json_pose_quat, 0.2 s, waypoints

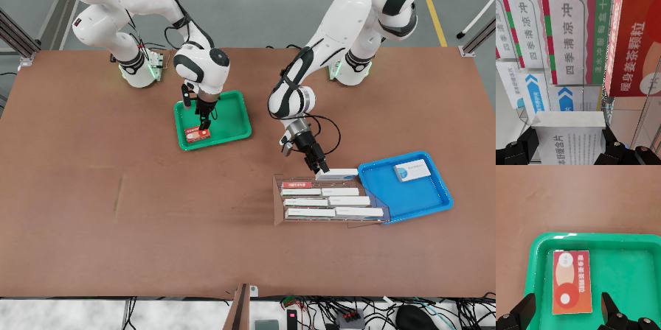R 312 -193 110, 10 -38 -92, -96 -27 1, 76. L 574 292 181, 92 40 0, 0 -1 -100, 69. Camera 848 28 1052, -34 -1 -94, 0 100 -1
{"right": {"position": [0.312, -0.193, 0.110], "rotation": [0.123, 0.782, -0.591, 0.156], "gripper": 0.076}, "left": {"position": [0.574, 0.292, 0.181], "rotation": [0.589, -0.592, 0.387, -0.390], "gripper": 0.069}}

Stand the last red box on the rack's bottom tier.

{"right": {"position": [0.312, -0.195, 0.081], "rotation": [0.123, 0.786, -0.584, 0.162], "gripper": 0.082}, "left": {"position": [0.592, 0.291, 0.179], "rotation": [0.586, -0.589, 0.392, -0.396], "gripper": 0.028}}
